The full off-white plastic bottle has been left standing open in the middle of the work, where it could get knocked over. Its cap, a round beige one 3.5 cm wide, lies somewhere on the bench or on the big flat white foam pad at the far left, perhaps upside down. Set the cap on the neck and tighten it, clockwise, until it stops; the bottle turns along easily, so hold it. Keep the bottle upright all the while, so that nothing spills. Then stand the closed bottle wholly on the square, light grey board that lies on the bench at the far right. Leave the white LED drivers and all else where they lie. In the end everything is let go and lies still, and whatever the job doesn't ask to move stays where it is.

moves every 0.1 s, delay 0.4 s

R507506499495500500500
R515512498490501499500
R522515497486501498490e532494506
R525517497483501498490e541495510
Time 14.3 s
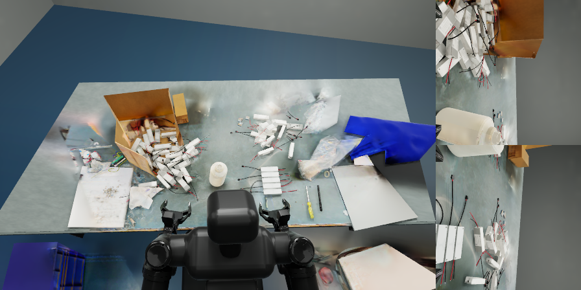C560 R570793345485528595599498516108e584748211 L458791343513524596599498487107e446750208

R525517497483500497487
R527515499484501497492
R528515500484502497490e527513519
R528514501484501496493e531517525
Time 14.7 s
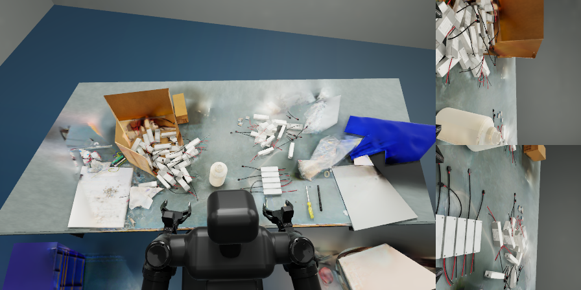C560 R576799344487544589599501514104e590748212 L458791343513524596599498487107e446750208

R528515501484500496490
R529514502485501497493
R528513503486502497490
R524510504488502497493
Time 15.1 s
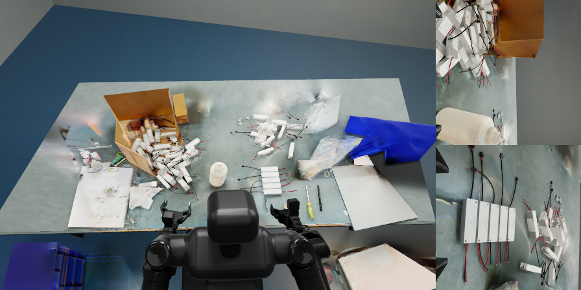C560 R586808341490566575599502512090e601751218 L458791343513524596599498487107e446750208

R519507505491501498495e519512528
R512503505496501499500e518498515
R511504501496501499494
R509506498495501499494
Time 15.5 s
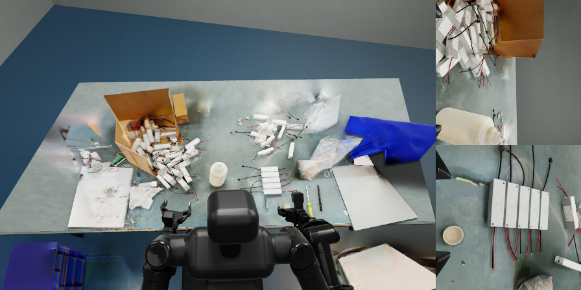C560 R596816339493582557599501511079e609761230 L458791343513524596599498487107e446750208

R510505501495500499495e516496513
R508504502496500500500e519491512
R509505500496500499500
R507505498496501499500
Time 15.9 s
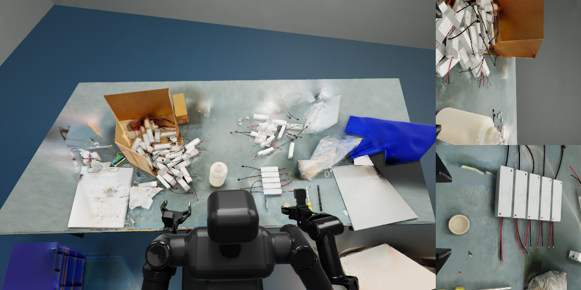C560 R601818340495587549600500509074e614763237 L458791343513524596599498487107e446750208

R506504500496501499500e516490511
R505503501497500500500e521483509
R504503498
R501502497
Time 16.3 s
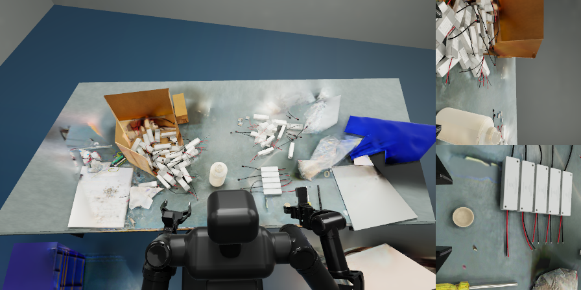C560 R604820340496590544600500509071e619761242 L458791343513524596599498487107e446750208

hold
hold
hold
hold
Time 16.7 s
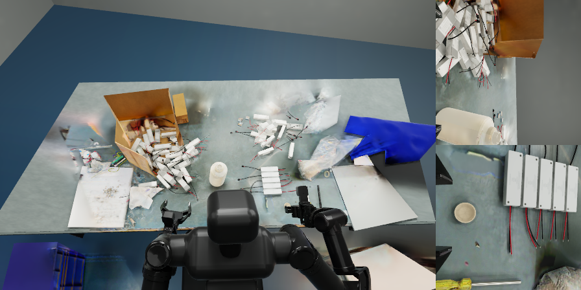C560 R605821340496591541600500509071e624758244 L458791343513524596599498487107e446750208

R499509504500500500494
R497517507500500500494
R494523508499500500488
R495522508499500500491e507499511
R496519507500500501494e507498509
R498512502
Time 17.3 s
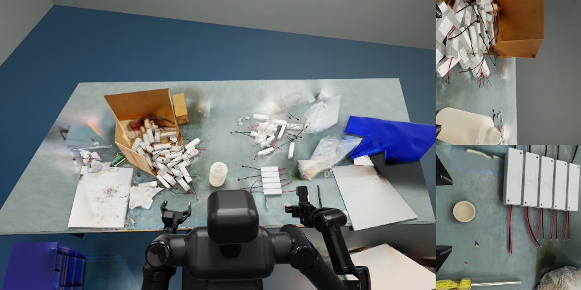C560 R606823341497591541600500508068e624758245 L458791343513524596599498487107e446750208

R497510501499500500492
R498509505500500500492
R499509505500500500494
R499508504
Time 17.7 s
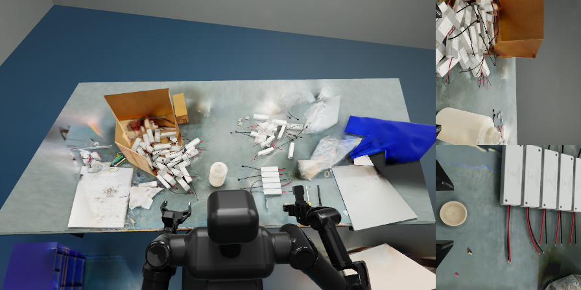C560 R604831344497591541600500508058e626759248 L458791343513524596599498487107e446750208

R499507504
R499506504
R499507503
R498505503
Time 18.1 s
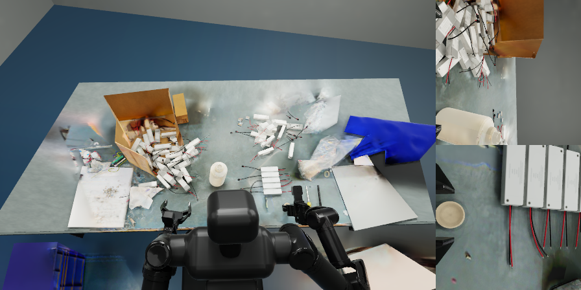C560 R604834345497591540600500508051e626760250 L458791343513524596599498487107e446750208

R498503501500500500460
R500501501500500500460
R500500500500500500460
R500500500500500500467
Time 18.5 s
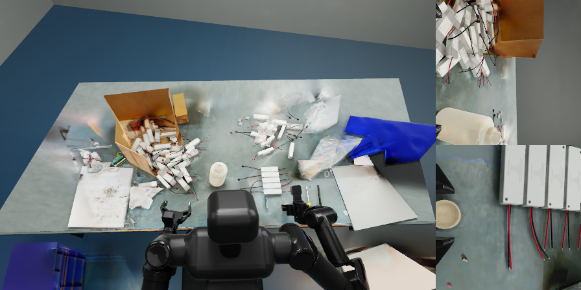C560 R604837346497591540600500508051e626761251 L458791343513524596599498487107e446750208

R500500500500500500467
R500500500500500500467
hold
hold
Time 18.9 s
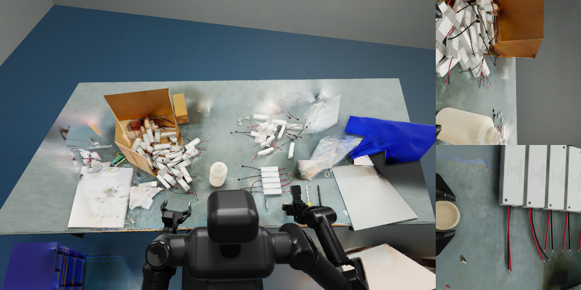C560 R603837346497591540600500508034e626761251 L458791343513524596599498487107e446750208

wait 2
R495486502500500503490 L507498503500504500500
R491472504500500505490 L513497506500508500500
R494474507501500503490 L510495506501506500500e467502509
R492474508501500504490 L511495506501506500495e461502512
R486471507500500507490 L518496506501510500495
R486468510501500507490e512491512 L517495507501510500500
R483473510500500512490e516486512 L520493509501511499495
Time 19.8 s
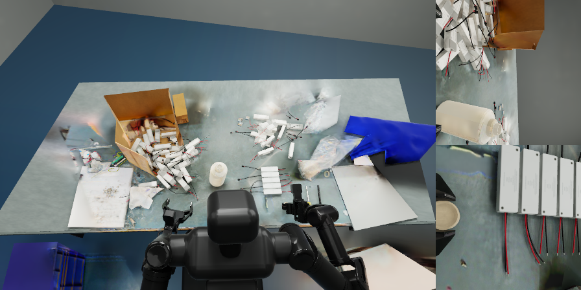C560 R601831346493592539600504508034e626761252 L460790344519524595598498481107e442751209

R481477508498499517490 L523492511501513499500e476514520
R479480510498500519490 L525491513502515500494e474516525
R477480513499500519490 L526491512502515500500
R474481513499500520490e507495513 L525491512502514500494
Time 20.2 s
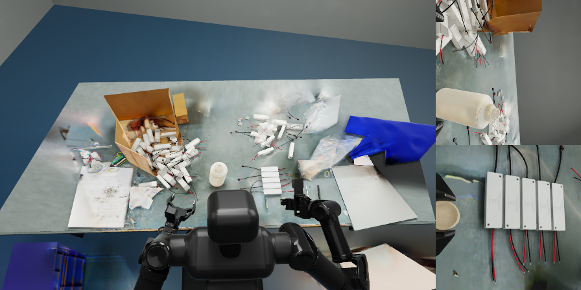C560 R595820349482590539598516508034e628761256 L467789347531523592595498469102e431753214

R474481512498500520490e507495513 L525491512501515500500
R475482510498499519490 L525491513501515500494
R474482512498500519490 L525491513502514500500
R473482512498500519490 L525492512502514499494
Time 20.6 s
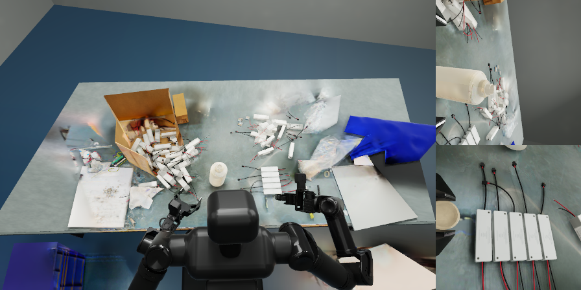C560 R585812353458583537590542508034e631759260 L477787351549522584587498451096e422759223

R473482512498500520490 L525492512502515499500
R473481512498500520490 L524492512502514500494
R473481512498500520490 L525492513501514500500
R472481511499500520490 L525492512501515500494
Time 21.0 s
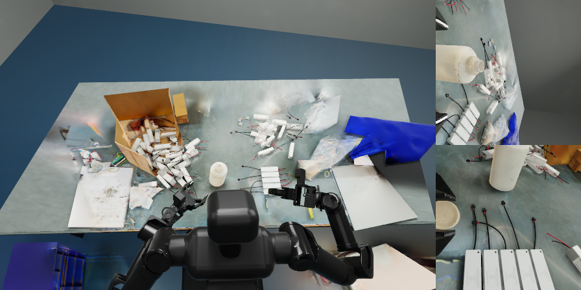C560 R574804357436569534575566507034e632759265 L487784355565521573575497434090e416766236

R472481511499500520490 L525491513502515500495
R472481511498499521490e492512514 L525492512502514499494
R473481512498499521490e491512515 L525492512501514499500
R473481512498500520490 L525492512501514500494
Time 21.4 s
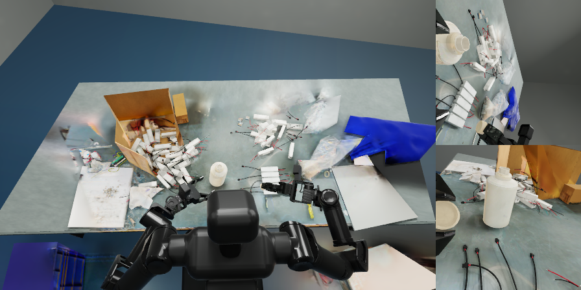C560 R563796361419549532553585504034e630762271 L497781359579520558559497420084e412773251

R472480511498500520490 L525491513502514500495
R474482510498500518490 L523492511502513499494
R478485509499500516490 L519494510501511499500
R482487507499499513490 L516495508501509500500
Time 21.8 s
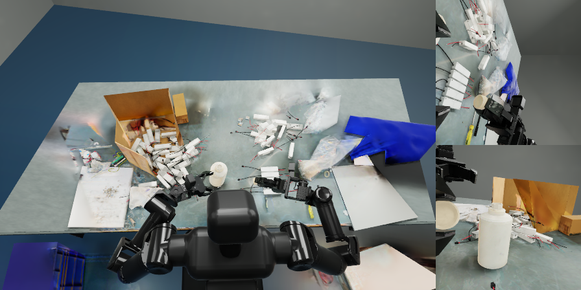C560 R552789365408524530526597502034e626767276 L507779363590519540541498409077e412777268

R490493504499499507490 L509496505500505500500
R492494503500500506490 L507497504500504500500
R491493503500500507490 L508498503500505500500
R490494503499500506490 L508498504501505500500
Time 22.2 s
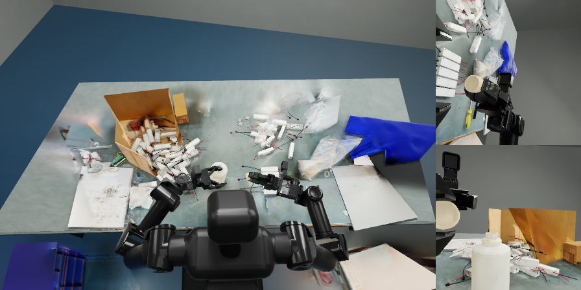C560 R542782369405502530501600500034e620774279 L515776367595518525525499403071e415780282

R493494503499500505490 L507498504501504500500
R494495503500500505490 L506498503
R493495503500500505490 L506498502500503500500
R493495502500499505490 L506499502500504500500
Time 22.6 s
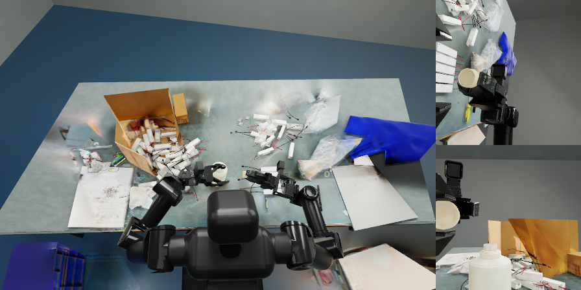C560 R539780370405493530492600499034e616776281 L518775369597517518518499402071e417780288

R494496502500499504490 L505499503
R497497501 L503499502
R498498500
hold
